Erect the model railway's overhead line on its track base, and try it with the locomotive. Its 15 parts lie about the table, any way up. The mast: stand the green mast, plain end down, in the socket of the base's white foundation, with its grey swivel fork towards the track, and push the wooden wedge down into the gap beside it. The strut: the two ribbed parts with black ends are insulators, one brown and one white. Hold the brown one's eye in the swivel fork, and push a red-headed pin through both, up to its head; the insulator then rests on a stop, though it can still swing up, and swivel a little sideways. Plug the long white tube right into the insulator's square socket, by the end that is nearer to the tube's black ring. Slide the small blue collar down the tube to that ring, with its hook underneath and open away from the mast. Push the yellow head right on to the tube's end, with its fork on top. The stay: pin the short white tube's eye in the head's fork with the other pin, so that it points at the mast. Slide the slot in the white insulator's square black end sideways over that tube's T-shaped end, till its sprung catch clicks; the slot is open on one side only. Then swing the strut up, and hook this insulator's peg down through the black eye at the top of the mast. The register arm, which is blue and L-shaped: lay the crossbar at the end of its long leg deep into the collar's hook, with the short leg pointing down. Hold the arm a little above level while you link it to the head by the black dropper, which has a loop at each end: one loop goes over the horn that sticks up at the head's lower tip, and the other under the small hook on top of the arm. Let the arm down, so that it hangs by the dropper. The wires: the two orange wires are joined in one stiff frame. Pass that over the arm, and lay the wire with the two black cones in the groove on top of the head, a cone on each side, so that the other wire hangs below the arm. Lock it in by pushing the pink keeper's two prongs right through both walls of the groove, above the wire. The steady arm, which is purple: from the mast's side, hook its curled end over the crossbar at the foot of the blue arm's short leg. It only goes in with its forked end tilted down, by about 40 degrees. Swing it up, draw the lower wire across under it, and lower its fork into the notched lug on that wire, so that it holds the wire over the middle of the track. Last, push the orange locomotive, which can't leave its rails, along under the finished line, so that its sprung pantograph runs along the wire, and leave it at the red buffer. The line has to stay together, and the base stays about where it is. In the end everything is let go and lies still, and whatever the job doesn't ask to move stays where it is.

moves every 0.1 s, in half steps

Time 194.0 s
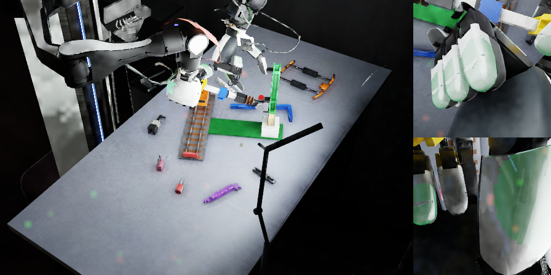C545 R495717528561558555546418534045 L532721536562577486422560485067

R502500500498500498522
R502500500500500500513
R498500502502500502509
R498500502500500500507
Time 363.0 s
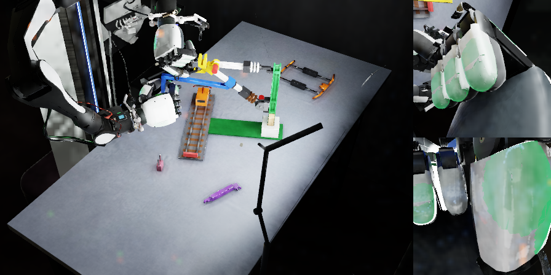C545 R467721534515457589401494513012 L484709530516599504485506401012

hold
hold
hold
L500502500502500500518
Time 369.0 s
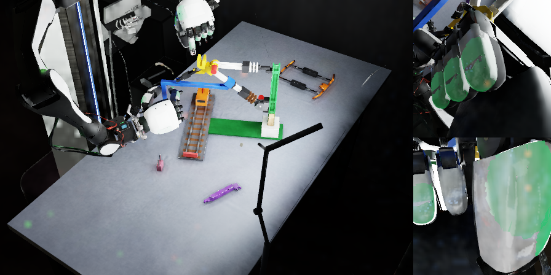C545 R468727533510458590401505513019 L487702550464592485546503411026

L553522528506462515500
L559522526505462513500
L565522525507462511500
L567522525509460511500
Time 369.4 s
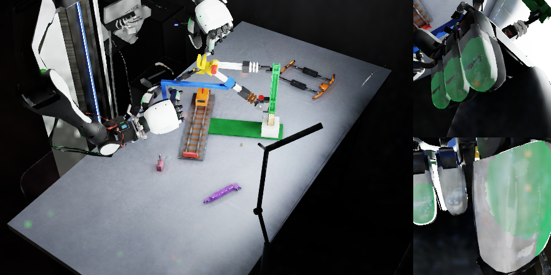C545 R468727533510458590401505513019 L498706555460589477567512426026

L571524523509460509500
L573524520509462507500
L573524522509462507500
L575524522509462505500
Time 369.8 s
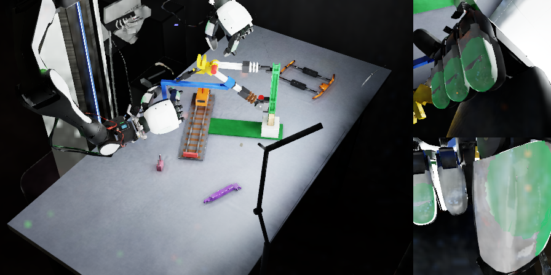C545 R468727533510458590401505513019 L511710559461587470583519448026

L548516515508476501500
L548516513508478501500
L556520512506470503500
L548516513506478501500
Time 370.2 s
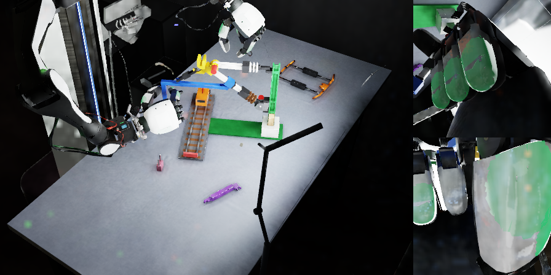C545 R468727533510458590401505513019 L521713562465588466591522465026

L550516517508476499500
L558518516506470499500
L546516513506478499500
L550516515508476497500
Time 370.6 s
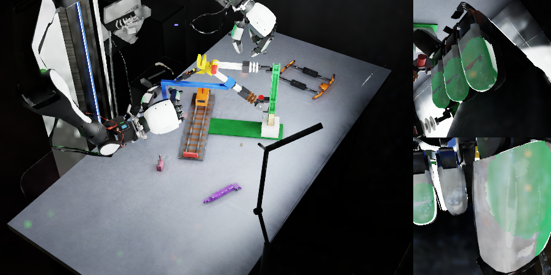C545 R468727533510458590401505513019 L530716565472589463596523482026

L558520516508470497500
L546516513508478497500
L548516515508476495500
L556520514506470495500
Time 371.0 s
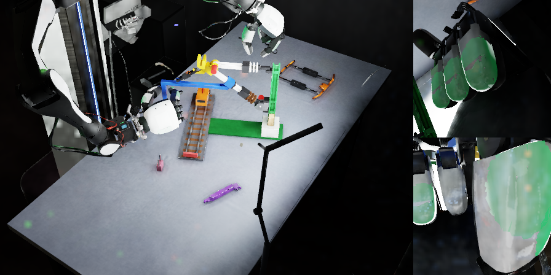C545 R468727533510458590401505513019 L540719568480590461598522501026

L544516513506480497500
L548516515508476495500
L556520516505468493500
L569526521507464489500
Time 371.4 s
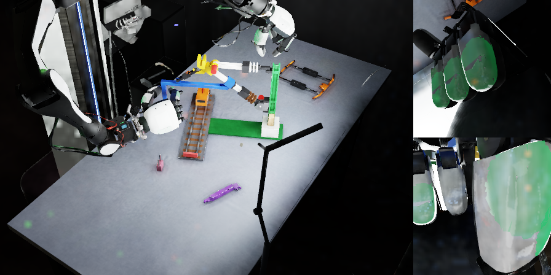C545 R468727533510458590401505513019 L550722572492592460596518522026

L569528523509464489500
L562530519509464489500
L560530516507464487500
L554534514505464487500
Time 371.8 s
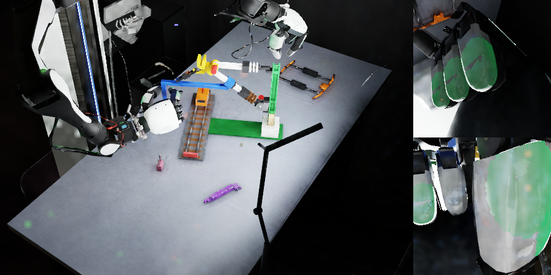C545 R468727533510458590401505513019 L563727577510592463588509547026

L552538513503464488500
L545544509503466488500
L539550506501466488500
L528562501497466490500
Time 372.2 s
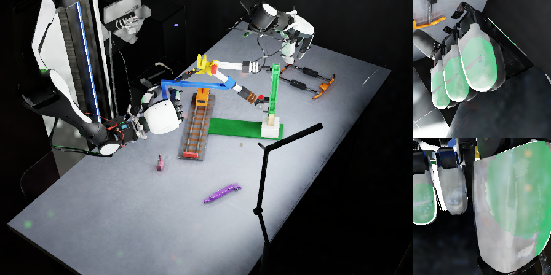C545 R468727533510458590401505513019 L573734580529590466573502568026

L520566496497468492500
L509550493500480496500
L505542487500490498500
L503540488498494498500
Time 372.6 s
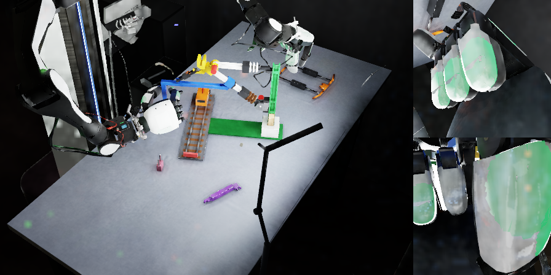C545 R468727533510458590401505513019 L575742580537588469563501578026

L503540494500494498500
L501534494
L501528494500498500500
L501522494498498500500
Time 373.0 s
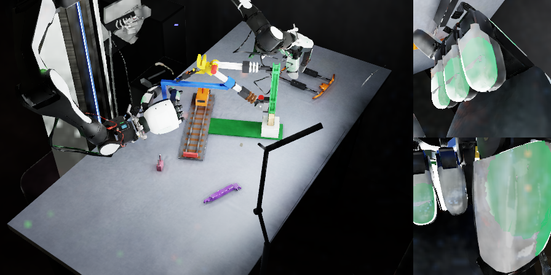C545 R468727533510458590401505513019 L576747579539587470560501580026

L502520496
L502518498500496500500
L502520498
L502518496500498498500
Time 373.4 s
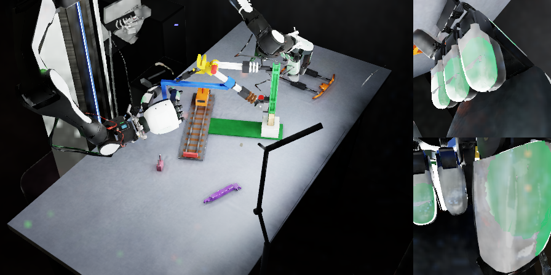C545 R468727533510458590401505513019 L577750579540587470558501581026

L500512496
L498508496
L498504500
hold
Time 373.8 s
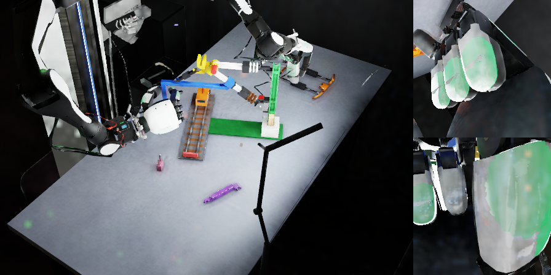C545 R468727533510458590401505513019 L577751579540587470558501581026

hold
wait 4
L502512500
L502522500
L500522498
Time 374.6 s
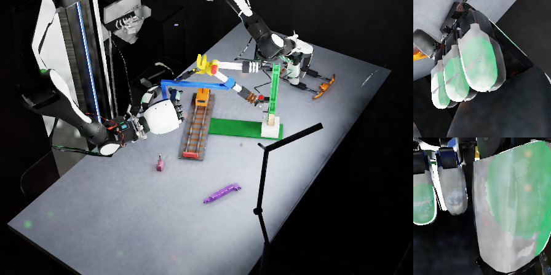C545 R468727533510458590401505513019 L577753580541586470558500581026

L500520496
L500518496
L500518498500502500500
L500518498
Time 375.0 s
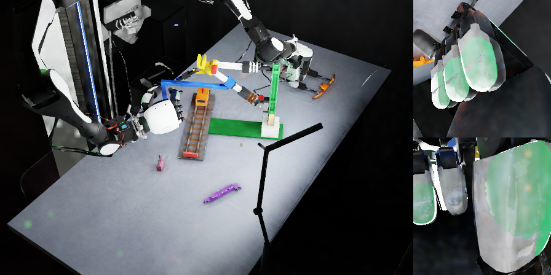C545 R468727533510458590401505513019 L578757579540586470559501581026

L500518496
L501518494
L499514494
L499508494
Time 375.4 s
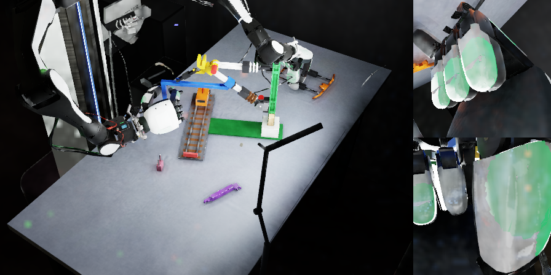C545 R468727533510458590401505513019 L578758579541587471558500581026

L500506496
L498508496
L498508496
L498506496
L500506496
L498506496
L498506496
L498506496
L500506496
L500506496
L498506496
L498506496
L500508496498502500477
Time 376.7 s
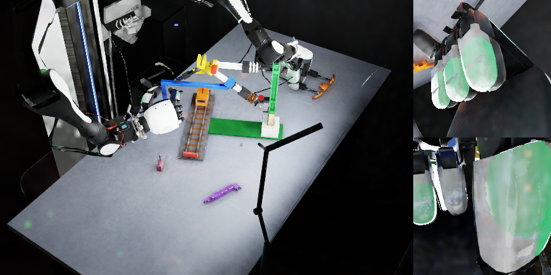C545 R468727533510458590401505513019 L578758579541587471558500581025

L500508496498502500477
L498508498500502500485
L498504504
L498502504
L499504506
L499504506
L499504506
L499502506
L499502506
L499502506
L498502504
L498502504
L499502506
L499502506
L498502504
L498504504
L498502504
L498502504
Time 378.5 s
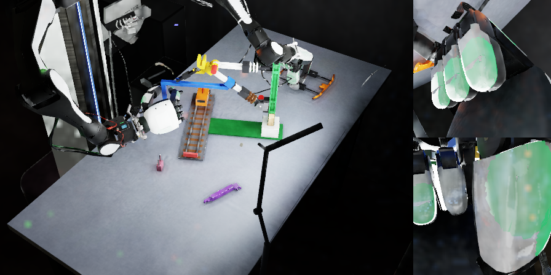C545 R468727533510458590401505513019 L578759578541586469559501581013

R498498484500500500522 L497480506
R494498466500500500522 L497456506
R493500456498500500518 L495432492500506502500
R495502452496500498512 L504414483502510502500
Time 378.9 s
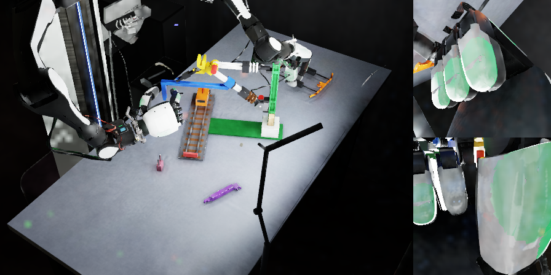C545 R467725528509456589401505513034 L575753576536588469563501578013

R495504454496500498508 L506408481502512502500
R497504470498500500506 L509436489500506500500
R495504456498504502505 L506442483500510500500
R493500436498508502500 L501440474504518504500
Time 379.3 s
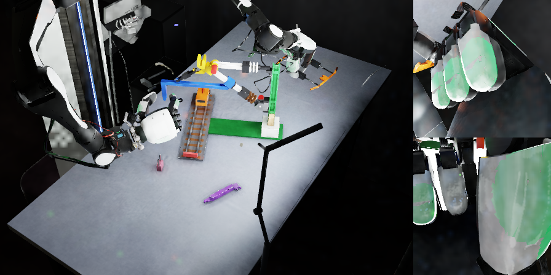C545 R466725521510456589401505514037 L575742573531590469569501572013

R491500418494512503500 L500428462504522502500
R496500440494510503500 L503448474502514500500
R494498442496510502500 L502446478502514500500
R491498435498514504500 L500438478506520501500
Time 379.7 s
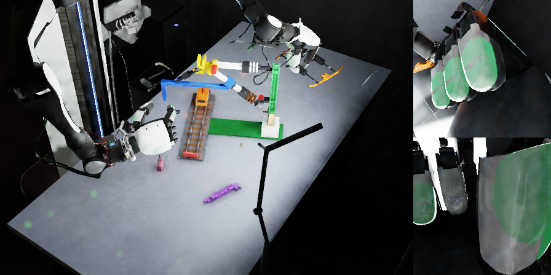C545 R466725509518456588402503522037 L574733567524592470579500562013

R488498423497516506500 L503424472506522499500
R492498443494510505500 L504446479502514498500
R492496445494510505500 L502446482504514496500
R491496435497514506500 L500436482508518497500
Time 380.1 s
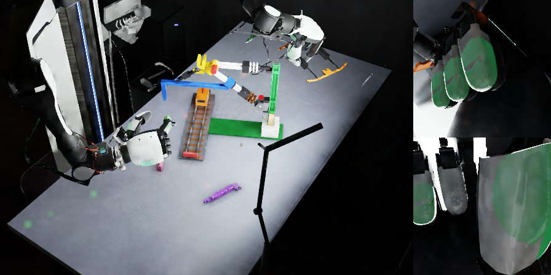C545 R464724497528458586405500531037 L574723563520594472586497551013

R490496423495516509500 L501422476508522495500
R494498444495510507500 L502444482502514496500
R492494445495510507500 L500446486504514496500
R491494435497514508500 L499438486508518495500
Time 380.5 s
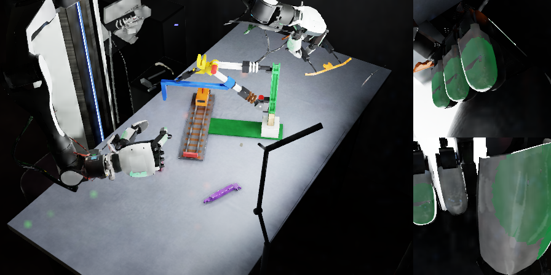C545 R463723485537460584408496539037 L573713560517595475592493539013

R490494423495516511500 L498424480507520491500
R494494444495510507500 L498446484503514494500
R494490446494508505500 L496448484503514494500
R493486436497512506500 L494442485507518493500
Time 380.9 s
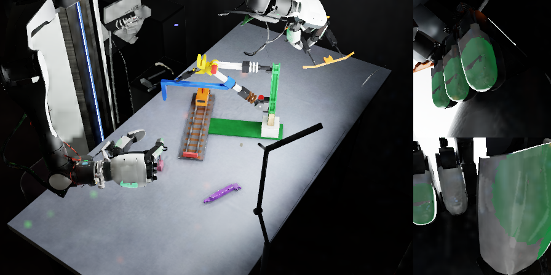C545 R462722474546463581412493547037 L572703557518596479596488527013

R492486424495514509500 L494428481509520489500
R496488444494510505500 L496448484505514491500
R498480448492506501500 L492450481503514492500
R502472443494506501500 L488446477507518491500
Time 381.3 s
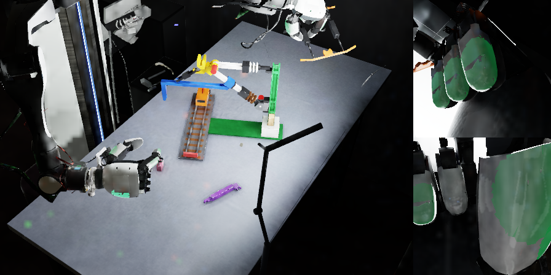C545 R461718463552465578415492553037 L571694554520597483597483515013

R503466431492508501500 L487434471507522487500
R502474447492506501500 L492452479503514490500
R520458476487498495500 L482448468505520487500
R540438494485492488500 L471436457512528485500
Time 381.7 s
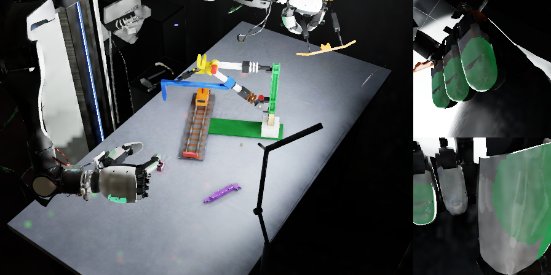C545 R463712455553469579416496554037 L569685549524596487597476501013

R532450497489494489500 L462432442510532483500
R513474491493500495500 L457442434506534483500
R499498494 L464458449505526487500
R500504500 L462466450507526489500
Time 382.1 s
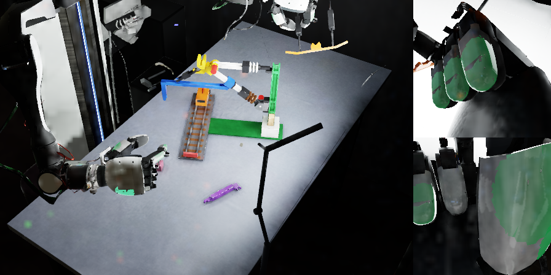C545 R467706454550469581416503554037 L562677539530595488593468480012

R500504502 L458470446509526487500
R500504502 L465474453507522489500
L458478446507526487500
L454482443509530487500
